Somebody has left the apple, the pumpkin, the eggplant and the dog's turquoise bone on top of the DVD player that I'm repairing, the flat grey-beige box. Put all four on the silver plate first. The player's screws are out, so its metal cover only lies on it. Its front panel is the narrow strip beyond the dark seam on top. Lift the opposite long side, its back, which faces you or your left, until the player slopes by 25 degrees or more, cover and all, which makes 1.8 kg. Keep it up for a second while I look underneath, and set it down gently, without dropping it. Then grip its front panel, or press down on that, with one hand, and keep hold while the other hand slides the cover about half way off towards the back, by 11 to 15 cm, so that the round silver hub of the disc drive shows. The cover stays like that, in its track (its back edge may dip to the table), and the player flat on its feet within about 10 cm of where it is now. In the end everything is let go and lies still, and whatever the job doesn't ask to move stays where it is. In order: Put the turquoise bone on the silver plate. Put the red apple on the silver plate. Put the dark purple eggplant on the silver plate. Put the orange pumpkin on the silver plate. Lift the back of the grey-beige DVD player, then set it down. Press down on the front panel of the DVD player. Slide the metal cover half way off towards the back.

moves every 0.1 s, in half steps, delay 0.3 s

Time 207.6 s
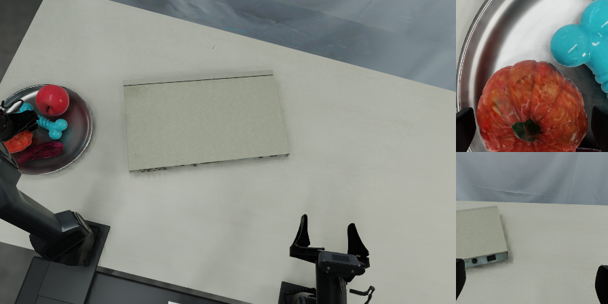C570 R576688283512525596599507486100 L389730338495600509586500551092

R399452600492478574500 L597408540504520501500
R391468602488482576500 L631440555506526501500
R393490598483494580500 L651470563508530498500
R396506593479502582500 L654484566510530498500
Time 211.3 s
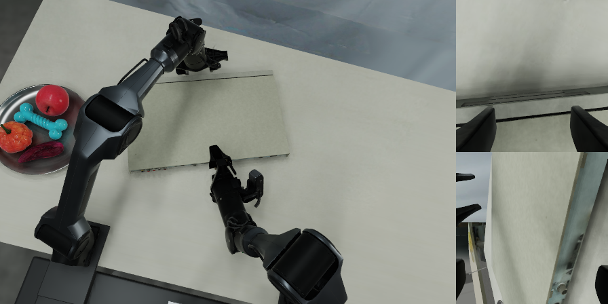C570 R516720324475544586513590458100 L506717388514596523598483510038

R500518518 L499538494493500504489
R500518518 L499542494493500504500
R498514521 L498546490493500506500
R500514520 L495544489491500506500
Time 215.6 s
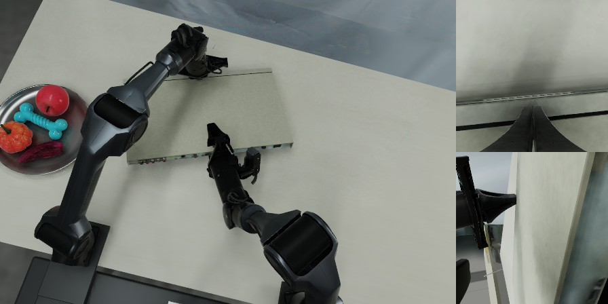C570 R514714338474538589510592463091 L506726388512597520598486512000

R500416539502500500494 L497436525515500493500
R500422537497500497494 L497434531519500492500
R500428537495498495494 L497432533519502492500
R499432531502500500494 L498442529517502492500
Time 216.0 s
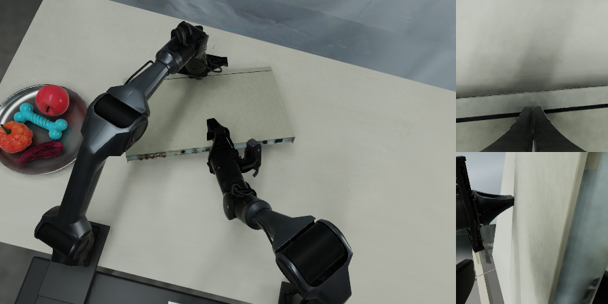C570 R514711340474546585513589456084 L506724388511598518598487512000

R499438525509500502494 L498452527515502493500
R498442521515500503494 L497456525515500493500
R498442521515500505494 L499458523513500493500
R498442521517500504494 L501458522513500493500
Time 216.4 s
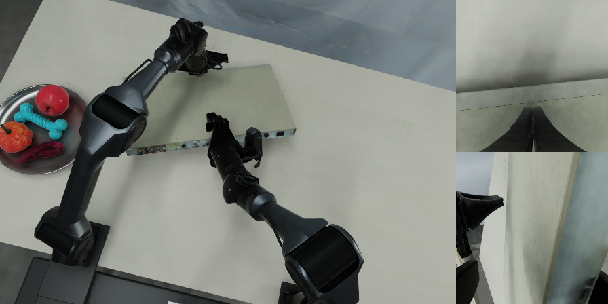C570 R514710342475554580516584448077 L506721389512597520598485511000

R498440521517500504494 L498462521511500495500
R498446521515500503494 L500466518511500495500
R500458516513502503494 L501474514509500496500
R501474512508502500494 L502486508
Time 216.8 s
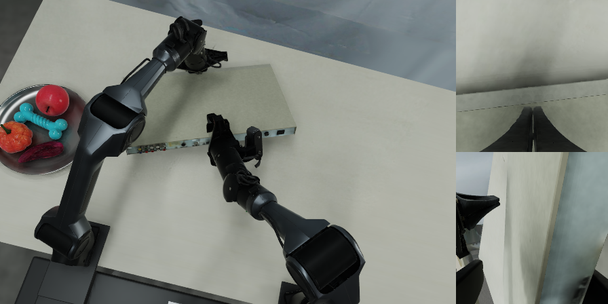C570 R514707343474553581515585449069 L506719391514596523598483511000

R501490506504502501494 L500496502
R502502500502500500494 L498504498
R502506498500500500494 L497506497
R502506498498500500494 L499506496
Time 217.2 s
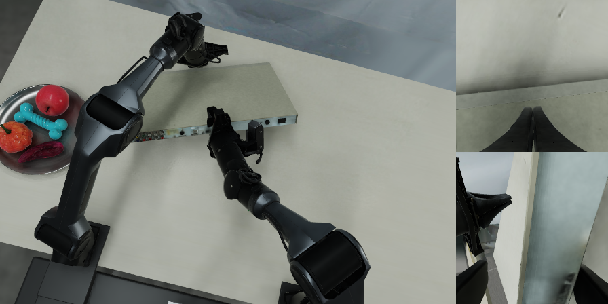C570 R514702345474548584514588454063 L506715392516595527598481510000

R502508498498500498494 L500504498
R502508498498500498494 L500504498
R502508498498500498494
R502508498498500498494
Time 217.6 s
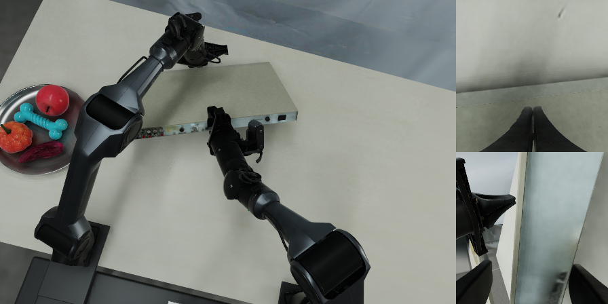C570 R514701345474547584514588455055 L506716392516595527598481510000

R502506498498500500494
R502506498498500500494
R502506498498500500494
R500504498498500500494
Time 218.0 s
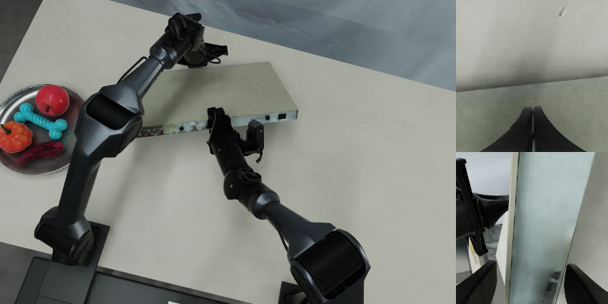C570 R514701345474547584514588455049 L506716392516595526598481510000

R500504498498500498494
R500504498498500498494
R500502500500500500494
R498502500500500500495
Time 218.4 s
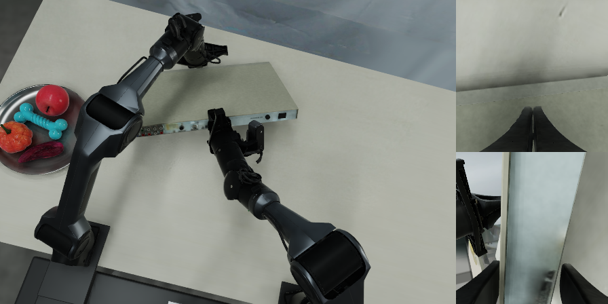C570 R514702345474548584514588454042 L506716392516595526598481510000

R498500500500500500495
R498500498504500501540 L500500500500500500490
R498500498509500502540
R497504497511500504540
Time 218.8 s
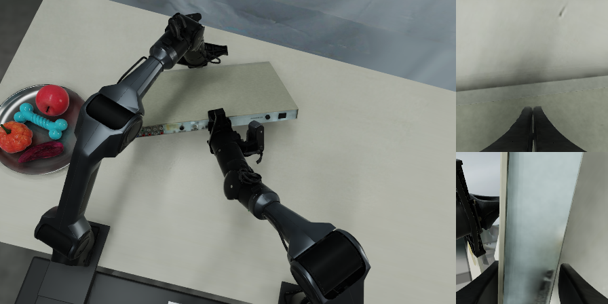C570 R514702345474548584514588454042 L506716392516595526598481510000

R497502495513500503526
R497498495513500503512
R497494495513500503500
R498504490513498503500
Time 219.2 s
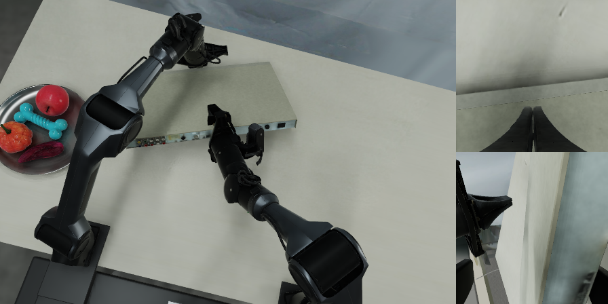C570 R514704344474546585513589456098 L506716392516595526598481510000

R497516486513498503500
R498536482511498504500
R500550480511500504500
R498554482509500502500
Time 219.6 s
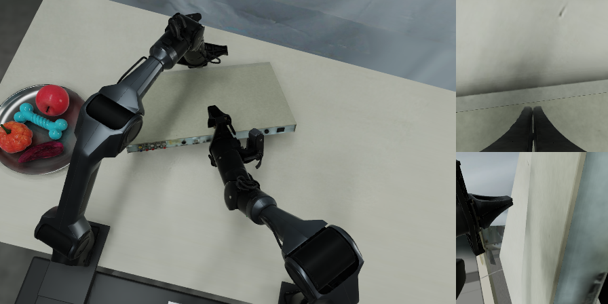C570 R514706343474542587512591460100 L506716392516595526598481510000

R497548486507500503500
R496542491502498502500
R496538493
R496534493498498500500
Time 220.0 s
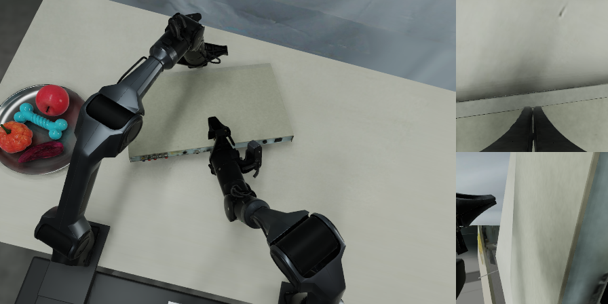C570 R515716340474540588512592462100 L506716392516595526598481510000

R498538492494500499500
R500538490489500498500
R499538488487500497500
R502544483485500495500
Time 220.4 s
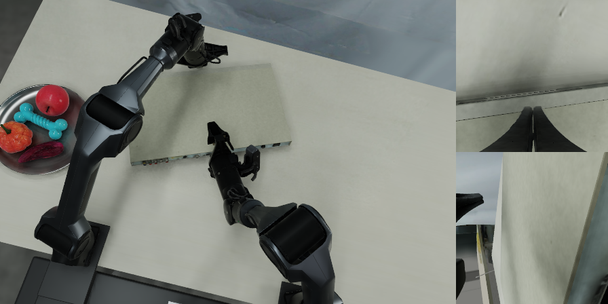C570 R515721340474539588512592462100 L506716392516595526598481510000

R505554478480500492500
R512568469475500491500
R516582460471500488500
R516582460471500488500
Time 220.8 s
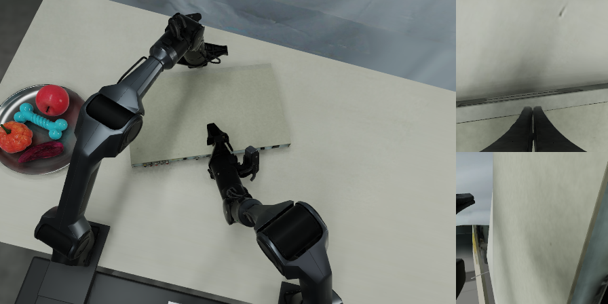C570 R515723340474541587513591461100 L506716392516595526598481510000

R516582460471500488500
R517580455471500488500
R517580449471500488500
R518580434471500488500
R522578421471500488500 L500502500
R525576408469500488500
R526574404469500488500 L500504500
R525572410469500488500 L500506500498500500500
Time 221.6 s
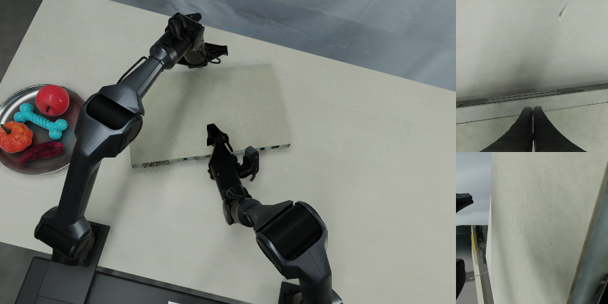C570 R515723338474541587513591461099 L506716392516595526598481510000

R526568423471500488500 L500506500
R528560432471500490500 L500508500
R527550439471500490500 L500510500
R524538443472500492500 L500514500497500503500
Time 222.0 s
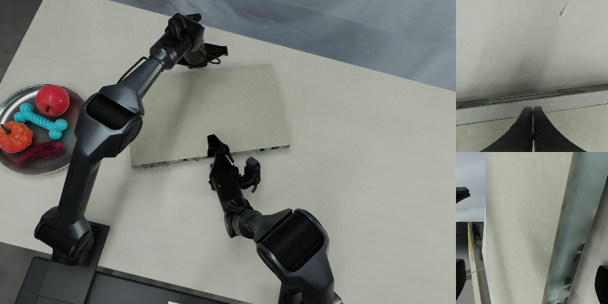C570 R516723331474543586514590459099 L506716392516595526598481510000

R523532446472498492500 L500516500
R523526446471498490500 L500514500
R521522448469496488500 L500510500
R522528452469496488500 L500506500
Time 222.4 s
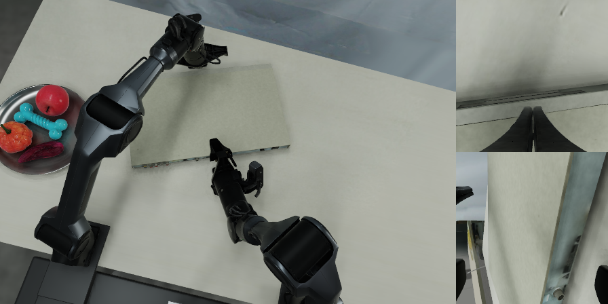C570 R517719328473544586513590458099 L506717392515595526598482510000

R523538454469498490500 L500504500
R521552458471500490500 L498504500
R521564458473500490500 L498504498
R520570461473500490500 L498504498
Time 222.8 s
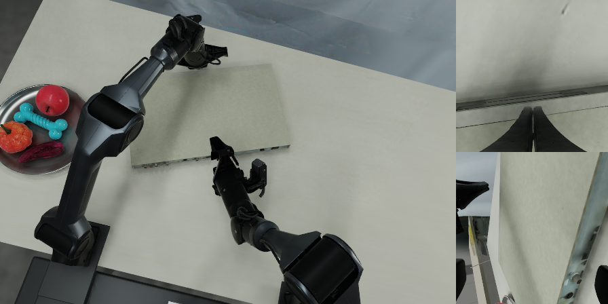C570 R517712327471545584514589457099 L506718392515595526598482510000

R520570461473500490500
R518568461473500490500
R518568461473500490500
R515560468475500491500
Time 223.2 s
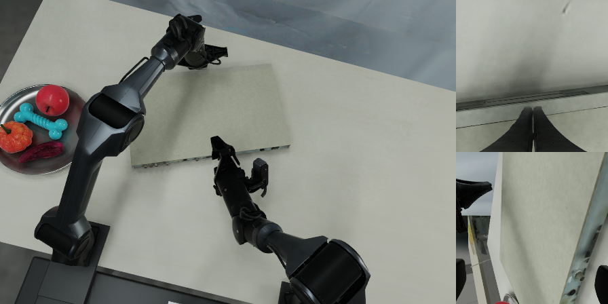C570 R517711326471545584514589457099 L506718392515596525598482510000

R511544477482500494500
R505526487491500496500
R503510493
hold
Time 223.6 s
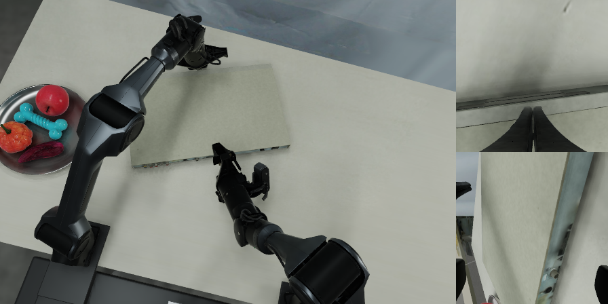C570 R519718322473555579518584448099 L506718392515596525598482510000

hold
hold
hold
R498502511500498500460 L500506500498498500500
